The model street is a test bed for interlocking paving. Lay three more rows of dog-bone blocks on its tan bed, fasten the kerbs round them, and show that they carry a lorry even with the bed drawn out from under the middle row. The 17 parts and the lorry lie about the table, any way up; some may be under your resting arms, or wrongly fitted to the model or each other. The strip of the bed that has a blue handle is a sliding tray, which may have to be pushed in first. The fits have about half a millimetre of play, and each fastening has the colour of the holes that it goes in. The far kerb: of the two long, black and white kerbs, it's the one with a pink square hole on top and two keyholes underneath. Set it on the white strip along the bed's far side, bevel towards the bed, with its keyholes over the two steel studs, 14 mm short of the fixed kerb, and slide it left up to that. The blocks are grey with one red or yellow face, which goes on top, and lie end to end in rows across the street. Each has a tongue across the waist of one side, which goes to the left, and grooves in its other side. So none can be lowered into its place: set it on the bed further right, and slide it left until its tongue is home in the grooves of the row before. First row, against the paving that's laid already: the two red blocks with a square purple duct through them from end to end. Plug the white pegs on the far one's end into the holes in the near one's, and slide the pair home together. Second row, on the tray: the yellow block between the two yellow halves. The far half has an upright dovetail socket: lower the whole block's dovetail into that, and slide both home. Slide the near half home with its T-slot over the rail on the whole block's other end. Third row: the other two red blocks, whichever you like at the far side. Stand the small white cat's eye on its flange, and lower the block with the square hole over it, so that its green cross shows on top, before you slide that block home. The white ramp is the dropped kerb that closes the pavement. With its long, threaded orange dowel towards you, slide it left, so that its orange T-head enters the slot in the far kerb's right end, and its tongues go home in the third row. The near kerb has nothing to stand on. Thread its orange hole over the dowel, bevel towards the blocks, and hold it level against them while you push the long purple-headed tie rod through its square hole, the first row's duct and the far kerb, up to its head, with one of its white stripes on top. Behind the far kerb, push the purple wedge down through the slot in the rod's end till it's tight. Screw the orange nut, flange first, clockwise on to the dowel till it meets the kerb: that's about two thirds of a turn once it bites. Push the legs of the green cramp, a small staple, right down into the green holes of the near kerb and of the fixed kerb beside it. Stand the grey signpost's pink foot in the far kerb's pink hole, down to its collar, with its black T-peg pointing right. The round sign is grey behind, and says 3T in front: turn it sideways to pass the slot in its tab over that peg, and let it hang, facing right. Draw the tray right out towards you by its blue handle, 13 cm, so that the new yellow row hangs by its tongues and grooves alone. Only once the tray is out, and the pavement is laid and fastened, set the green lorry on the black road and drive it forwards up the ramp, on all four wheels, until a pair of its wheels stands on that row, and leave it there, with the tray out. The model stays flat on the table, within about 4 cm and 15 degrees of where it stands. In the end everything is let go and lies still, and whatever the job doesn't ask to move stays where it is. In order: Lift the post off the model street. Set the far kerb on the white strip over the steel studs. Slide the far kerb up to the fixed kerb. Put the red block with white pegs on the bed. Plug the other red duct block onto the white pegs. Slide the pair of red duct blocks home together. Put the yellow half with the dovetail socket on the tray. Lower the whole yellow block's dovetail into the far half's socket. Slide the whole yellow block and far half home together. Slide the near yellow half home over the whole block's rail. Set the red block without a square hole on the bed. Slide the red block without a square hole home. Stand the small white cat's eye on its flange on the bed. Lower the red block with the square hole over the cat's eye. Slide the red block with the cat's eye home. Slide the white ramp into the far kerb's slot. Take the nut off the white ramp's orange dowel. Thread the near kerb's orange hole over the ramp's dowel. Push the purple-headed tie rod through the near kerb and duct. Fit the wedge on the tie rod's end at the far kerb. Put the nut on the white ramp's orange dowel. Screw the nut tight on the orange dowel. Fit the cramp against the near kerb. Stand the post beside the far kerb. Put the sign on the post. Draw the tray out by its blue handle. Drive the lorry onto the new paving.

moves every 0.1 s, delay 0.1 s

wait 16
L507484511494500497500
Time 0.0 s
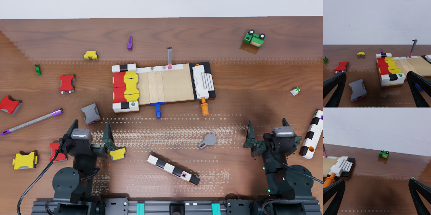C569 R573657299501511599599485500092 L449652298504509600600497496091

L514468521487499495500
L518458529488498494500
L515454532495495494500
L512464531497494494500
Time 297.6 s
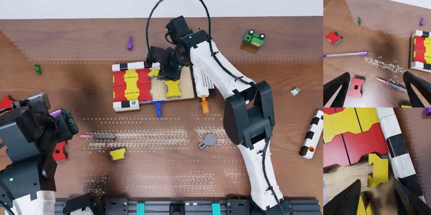C569 R496684353451587509519500598047 L423646300476569569594500533080

R497511498499502500500
R496513497499503500500
R495512497498503499500
R496508496498503499500
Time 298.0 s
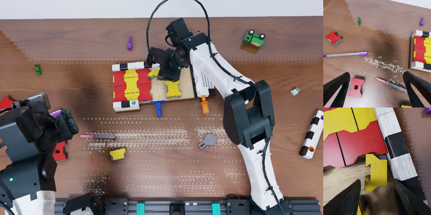C569 R496687353450586510520500598047 L423646300476569569594500533080

R495505497
R495505497
R496505496
R496505496
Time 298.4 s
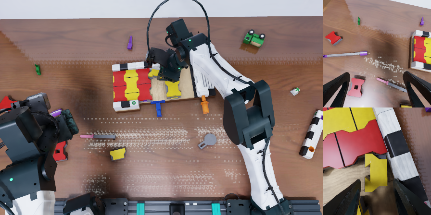C569 R495687353450586510521500598047 L423646300476569569594500533080

R496506496
R495504497
R496504497
R496504497
R495504497
R495504497
R496504497
R496504497
R495504497
R495504497
R495504497
R495504497
R496504497
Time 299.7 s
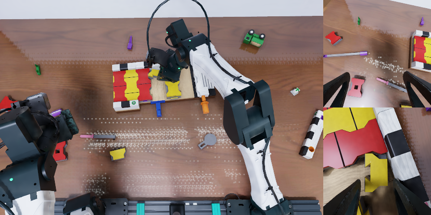C569 R495687353450586510521501598047 L423646300476569569594500533080

R497504497
R499504499
R501504500
R501504500
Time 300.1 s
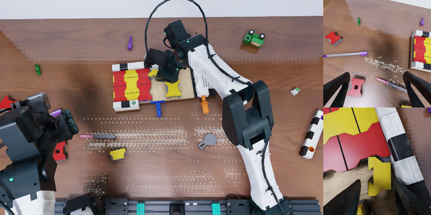C569 R494687353450586510521501598047 L423646300476569569594500533080

R501504500
R501504500
R501504500
R502506500
R503508499500500497500
R502507498
R502506499
R501506498
